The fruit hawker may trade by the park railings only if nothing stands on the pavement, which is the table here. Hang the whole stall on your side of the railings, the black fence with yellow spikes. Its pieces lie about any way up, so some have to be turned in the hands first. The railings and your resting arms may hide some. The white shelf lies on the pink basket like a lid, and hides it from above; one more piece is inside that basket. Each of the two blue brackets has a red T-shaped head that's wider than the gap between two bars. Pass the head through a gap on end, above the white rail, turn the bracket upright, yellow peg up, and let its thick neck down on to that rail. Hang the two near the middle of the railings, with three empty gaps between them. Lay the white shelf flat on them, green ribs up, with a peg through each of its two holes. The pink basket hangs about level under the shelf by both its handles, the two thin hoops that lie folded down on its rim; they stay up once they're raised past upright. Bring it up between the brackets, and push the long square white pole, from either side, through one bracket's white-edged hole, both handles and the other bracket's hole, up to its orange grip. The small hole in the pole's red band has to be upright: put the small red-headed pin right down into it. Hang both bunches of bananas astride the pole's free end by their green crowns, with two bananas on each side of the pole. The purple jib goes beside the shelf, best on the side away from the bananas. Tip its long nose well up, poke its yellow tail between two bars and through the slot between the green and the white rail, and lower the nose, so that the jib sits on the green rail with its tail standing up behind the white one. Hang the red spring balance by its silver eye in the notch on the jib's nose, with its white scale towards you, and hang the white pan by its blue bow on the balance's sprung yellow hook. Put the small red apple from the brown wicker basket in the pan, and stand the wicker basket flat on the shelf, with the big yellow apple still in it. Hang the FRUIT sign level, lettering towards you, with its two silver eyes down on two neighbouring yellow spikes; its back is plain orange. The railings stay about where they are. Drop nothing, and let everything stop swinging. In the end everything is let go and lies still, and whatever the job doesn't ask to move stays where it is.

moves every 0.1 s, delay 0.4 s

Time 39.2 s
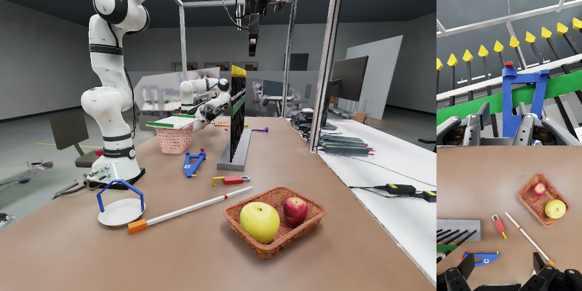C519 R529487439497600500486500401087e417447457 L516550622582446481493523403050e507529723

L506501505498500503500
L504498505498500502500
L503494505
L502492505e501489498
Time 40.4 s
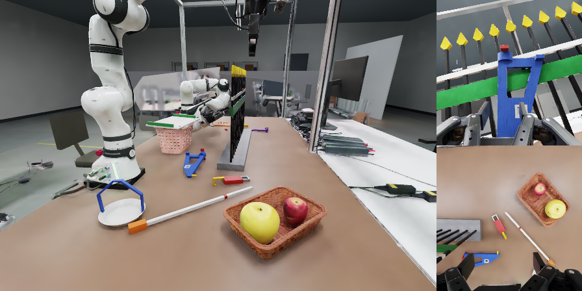C519 R529487439497600500486500401087e417447457 L517556622586454480489522403050e507529722

L499498500
hold
L500502500
L500502500
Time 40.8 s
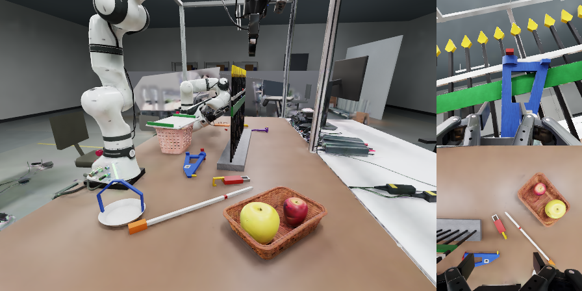C519 R529487439497600500486500401087e417447457 L518553623585452481490521403050e507528722

L500502500
hold
hold
hold
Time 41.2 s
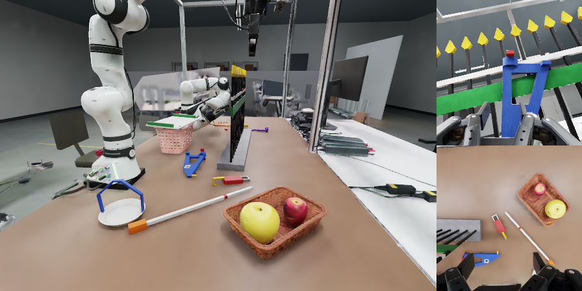C519 R529487439497600500486500401087e417447457 L518553623585452481490521403050e508527722

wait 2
L510497498500500499500
L520492496
L530487494500501498500
L537482491501502497500
L536481490501503497500
L534482491502503497500
L528484491502503498500
L524487491502503499500
L521488491
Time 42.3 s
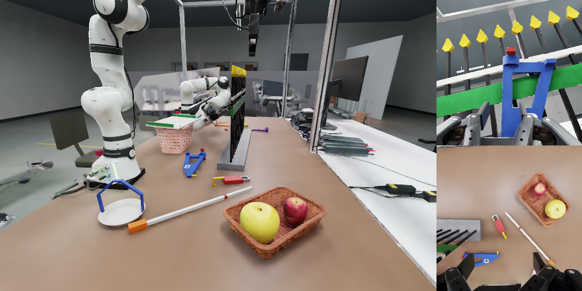C519 R529487439497600500486500401087e417447457 L525549622585451482491520402050e508524725

L520489491
L518490492
L517492493
L514494494
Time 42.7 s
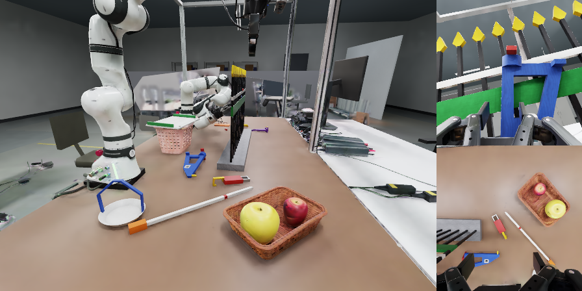C519 R529487439497600500486500401087e417447457 L531546621585450481491521403050e507520728

L511496495
L509497496
L508498496
L507498496501502499460
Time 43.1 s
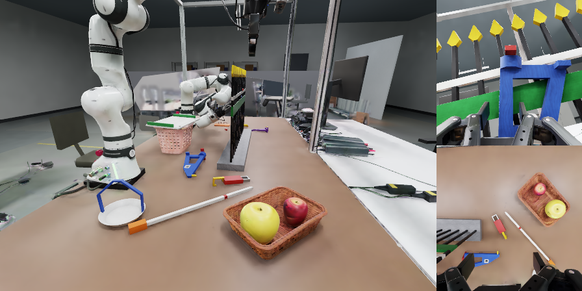C519 R529487439497600500486500401087e417447457 L535543620585450481490521403050e507519729

L507498498501501499460
L504498499500501499460
L502499499500500499463
L499499499500500500473
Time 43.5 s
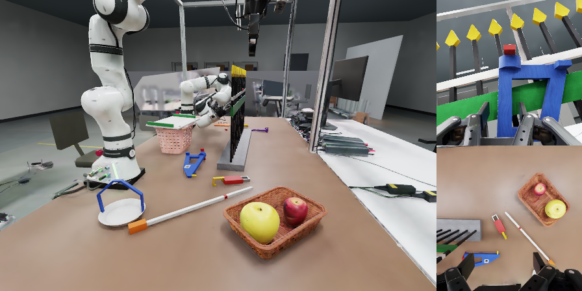C519 R529487439497600500486500401087e417447457 L536543619584450480490521403047e507518730

L499499499500500500477
L499499499500500500477
L499499499500500500477
hold
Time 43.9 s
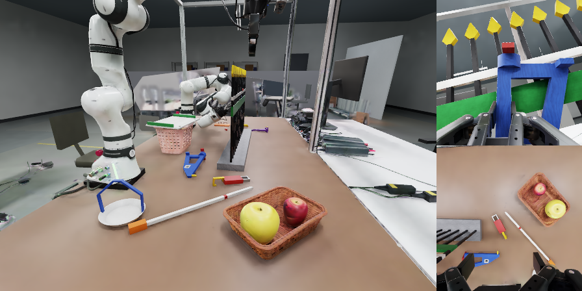C519 R529487439497600500486500401087e417447457 L537543619584450479489522403023e507518731

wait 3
L496498501
L494497502
L489496503
L483496504
L475495506
L470495508
L472495508
L474495508
L477495510500498497490
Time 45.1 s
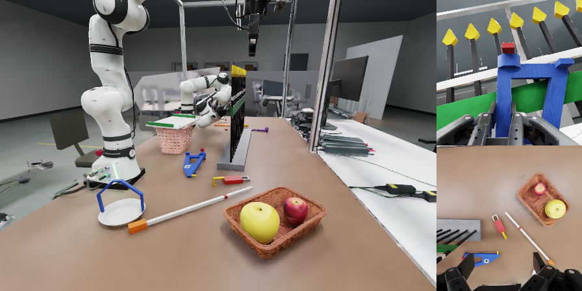C519 R529487439497600500486500401087e417447457 L536543619584450479488521403023e507518731

L480495511500498497490
L481496512500498497490
L482496512500498497490
L483496512499497497490
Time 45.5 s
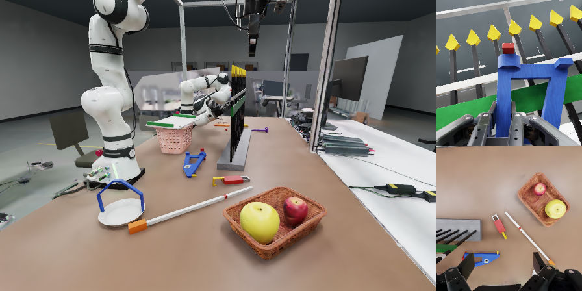C519 R529487439497600500486500401087e417447457 L530542619585452478487522403023e507518730

L483496512499497497490e501506498
L485497511499498497490
L488498511500498498490
L491499511500497498490
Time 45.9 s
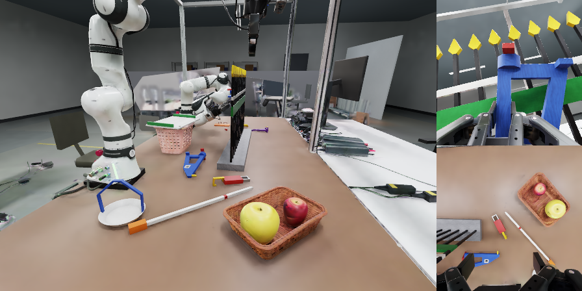C519 R529487439497600500486500401087e417447457 L526542620585452477487522403023e507518729

L493498511499497498490
L494498511499497498490
L494498511499497498490
L494500509
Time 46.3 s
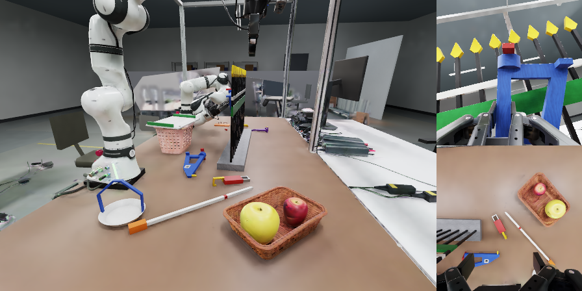C519 R529487439497600500486500401087e417447457 L524542620584451477486522403023e507518729

L496501505
L498501502
hold
hold
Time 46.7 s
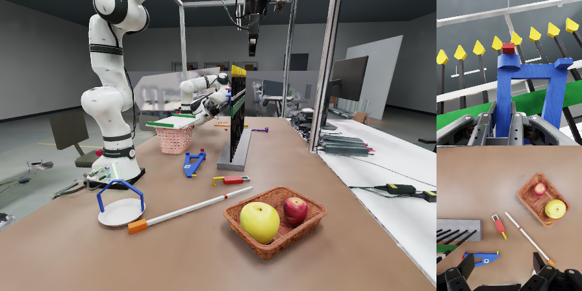C519 R529487439497600500486500401087e417447457 L523541622583449478488522403023e507518729

hold
hold
hold
hold
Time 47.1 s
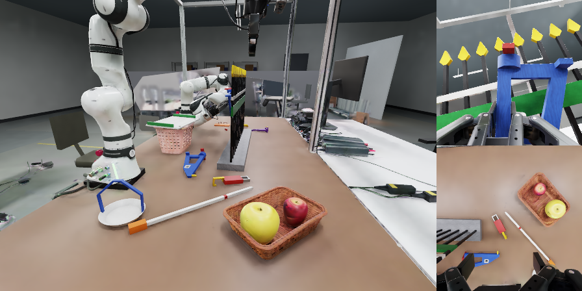C519 R529487439497600500486500401087e417447457 L522541623584449479489522403023e507519729

L489488497502504493490
L478476494503508486490
L467467492505512480490
L460461490507515477490
L454458489509516474490
L451456488511517473490
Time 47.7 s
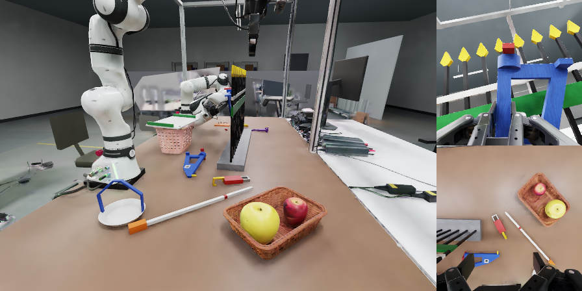C519 R529487439497600500486500401087e417447457 L520539622582446478489522403023e507517728

L448457488511517472490e482428498
L446458489512516472490e478428499
L445462491512515472490
L445466493512514472490
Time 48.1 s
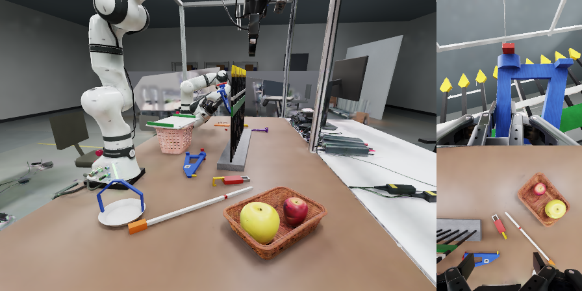C519 R529487439497600500486500401087e417447457 L509529620566432468483527405023e506509727

L447470495512513472490
L448474497512513472490
L462482498510509478490
L461484498510509478490
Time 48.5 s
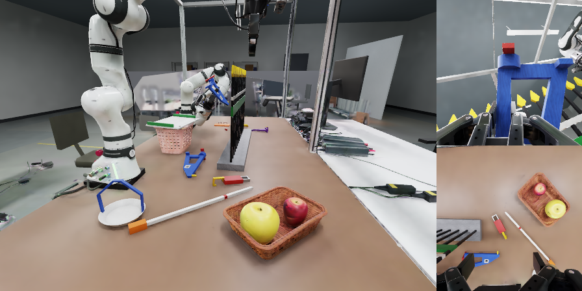C519 R529487439497600500486500401087e417447457 L494517618541420457479538410023e502494726

L458484498510509477490
L453485499510510474490
L452487501510510472490
L453491502510510471490
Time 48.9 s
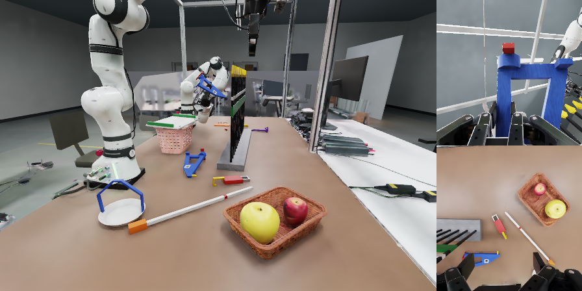C519 R529487439497600500486500401087e417447457 L482510617518416449479547414023e495480725

L455495503510509470490
L457499503510508470490
L459501503510508470490
L462505504510508469490
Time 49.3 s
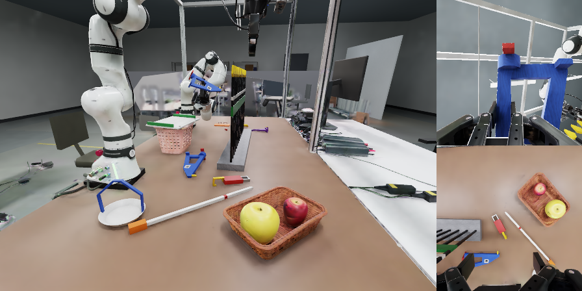C519 R529487439497600500486500401087e417447457 L471506617497416446482554418023e488471724

L465508504509507469490
L470512505508507468490e441465487
L474514504507507468490
L479515504507506468490
